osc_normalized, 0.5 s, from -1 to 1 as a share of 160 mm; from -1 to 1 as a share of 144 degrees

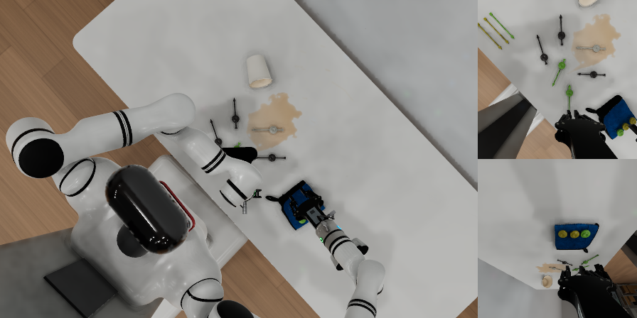R 293 -206 91, 14 68 -72, -98 20 -1, 30. L 195 -101 47, 0 -10 -100, 70 -71 7, 13. Camera 197 -74 1321, 5 5 -100, 69 -72 0

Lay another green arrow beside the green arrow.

[0.000, 0.000, 0.000, 0.000, 0.000, 0.000, 0.09, 0.073, 0.064, -0.208, -0.002, 0.000, -0.004, 0.79]
